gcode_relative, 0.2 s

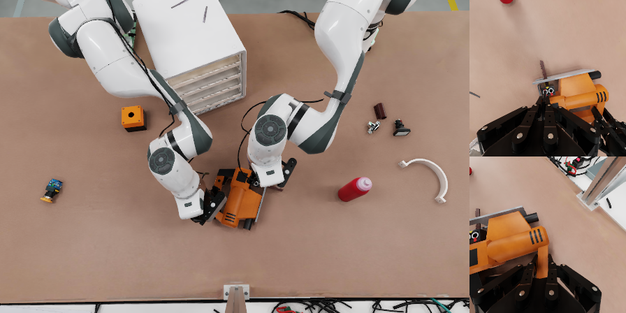R 726 -60 45, 22 31 -92, 81 -58 0, 25. L 607 87 107, 0 -1 -100, 86 -51 1, 10. Camera 868 15 1010, -34 -1 -94, 1 100 -1

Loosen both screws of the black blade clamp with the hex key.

T1 G91 G1 X0.0 Y0.0 Z0.0 A0.1 B0.1 C-0.1 S0.0
T2 G91 G1 X-0.9 Y0.0 Z8.2 A0.0 B0.0 C-2.1 S0.0
